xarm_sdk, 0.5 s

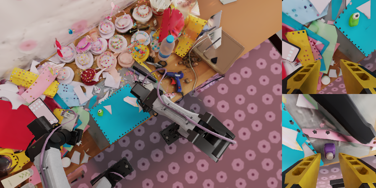R 180 -152 26, -3 0 -100, -30 -95 1, 42. L 285 221 96, 8 -10 -99, -73 -68 1, 47. Camera 182 -89 899, 8 -6 -99, -57 -82 0
right.set_servo_cartesian([180.5, -151.5, 25.9, 179.4, 1.7, -17.7])
right.set_gripper_position(380)
left.set_servo_cartesian([284.6, 220.7, 95.8, 179.5, -7.2, -47.1])
left.set_gripper_position(421)

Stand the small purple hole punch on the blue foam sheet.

right.set_servo_cartesian([185.6, -152.2, 19.9, 180.0, 0.6, -17.5])
right.set_gripper_position(369)
left.set_servo_cartesian([278.7, 276.2, 121.3, 179.5, -14.6, -54.3])
left.set_gripper_position(426)
